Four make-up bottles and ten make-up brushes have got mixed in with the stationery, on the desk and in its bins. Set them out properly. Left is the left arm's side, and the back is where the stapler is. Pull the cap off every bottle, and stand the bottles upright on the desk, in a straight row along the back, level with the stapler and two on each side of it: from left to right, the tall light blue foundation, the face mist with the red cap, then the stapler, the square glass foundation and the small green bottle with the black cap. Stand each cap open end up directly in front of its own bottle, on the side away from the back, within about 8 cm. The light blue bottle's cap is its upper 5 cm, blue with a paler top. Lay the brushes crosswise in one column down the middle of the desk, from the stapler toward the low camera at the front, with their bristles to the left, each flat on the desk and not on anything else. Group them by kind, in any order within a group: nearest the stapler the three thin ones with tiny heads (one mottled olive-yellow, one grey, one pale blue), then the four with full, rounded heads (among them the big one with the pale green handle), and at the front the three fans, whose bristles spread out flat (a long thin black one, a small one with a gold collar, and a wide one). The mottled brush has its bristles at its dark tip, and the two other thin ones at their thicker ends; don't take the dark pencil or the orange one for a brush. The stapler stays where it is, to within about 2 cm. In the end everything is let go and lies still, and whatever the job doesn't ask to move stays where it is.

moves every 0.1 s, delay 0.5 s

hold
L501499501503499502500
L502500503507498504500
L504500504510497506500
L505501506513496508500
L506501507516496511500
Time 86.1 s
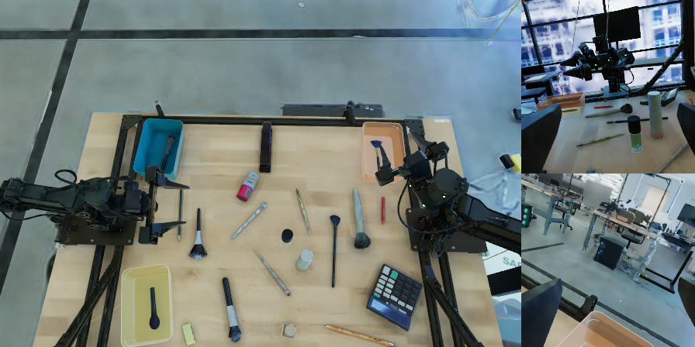C566 R601716370466502594589467533080 L462710320600493495496517402080

L508502508519496513500
L510501509521496514500
L511502511522497516500
L513503511524498518500
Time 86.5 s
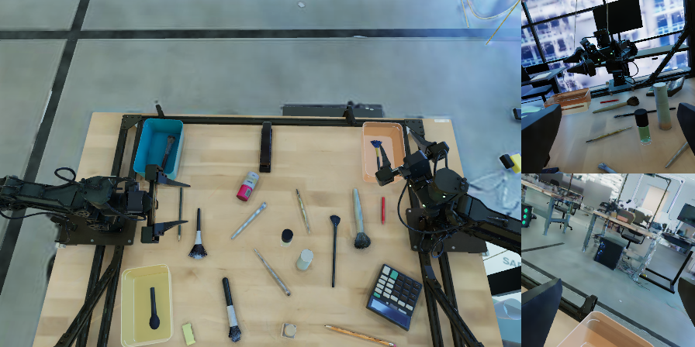C566 R601716370466502594589467533080 L463710321600499497498527404080

L515505512526499520500
L517506512527501521500
L518507513528502522500
L519510514528503524500
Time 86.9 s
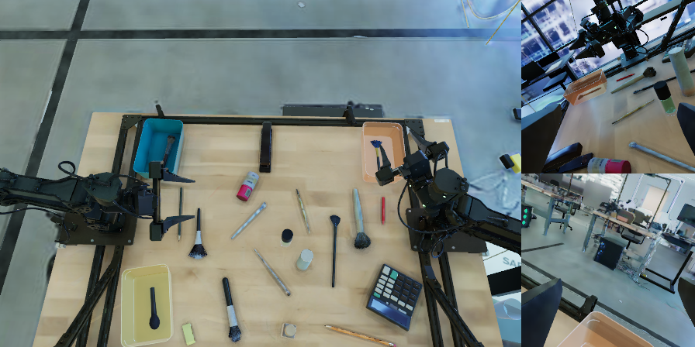C566 R601715370466502594589468532080 L466710325598516506496552415080

L520512515527505525500
L521514515526507526500
L521516514525509527500
L521519514524510527500
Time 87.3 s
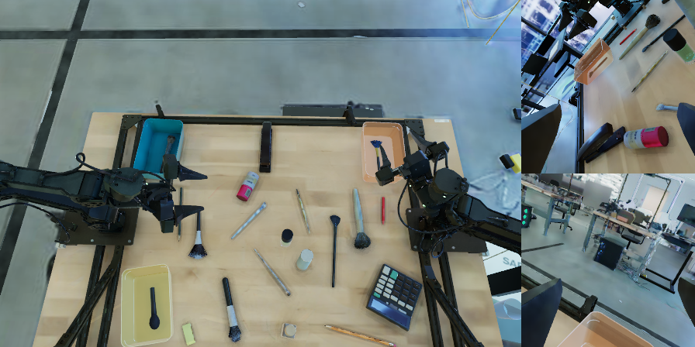C566 R601715370466502594589468532080 L472712330591539516479576439080

L520520515523510527500
L519522515521511527500
L518523515519512527500
L517524514516513526500
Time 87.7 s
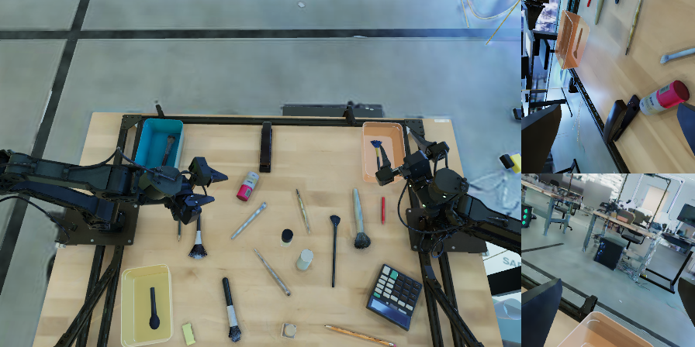C566 R601715370466502594589468532080 L481717335575560528446580473080

L515524512514513525500
L512525512512512523500
L510523511511511521500
L509521510509510519500
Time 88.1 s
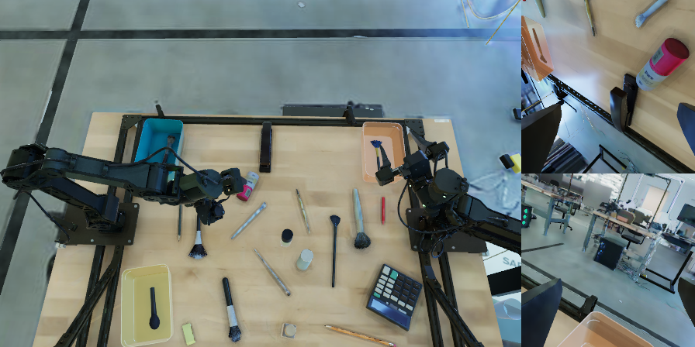C566 R601715370466502594589468532080 L489725341555573539419558506080

L507518508507508516500
L505515506505506513500
L503511505504505509500
L502507503502503505500
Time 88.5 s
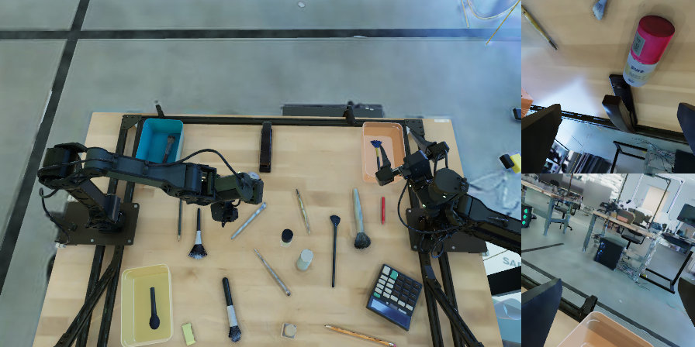C566 R601715370466502594589468532080 L495734346537580546408525530080

L501503501
hold
hold
hold
